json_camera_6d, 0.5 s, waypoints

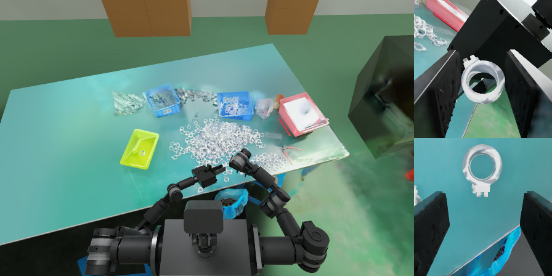R 216 216 1396, 7 46 88, 90 36 -26, 46. L 86 172 1286, 89 -33 30, 39 26 -88, 28. Camera 1338, -2 -55 -83
{"right": {"position": [0.216, 0.216, 1.396], "rotation": [0.435, -0.812, 0.390, 0.898, 0.359, -0.255], "gripper": 0.046}, "left": {"position": [0.086, 0.172, 1.286], "rotation": [-0.212, -0.906, -0.367, 0.393, 0.265, -0.881], "gripper": 0.028}}

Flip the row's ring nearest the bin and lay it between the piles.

{"right": {"position": [0.216, 0.216, 1.396], "rotation": [0.435, -0.812, 0.390, 0.898, 0.359, -0.255], "gripper": 0.046}, "left": {"position": [-0.056, 0.069, 1.277], "rotation": [-0.846, -0.523, 0.101, 0.037, -0.246, -0.968], "gripper": 0.023}}
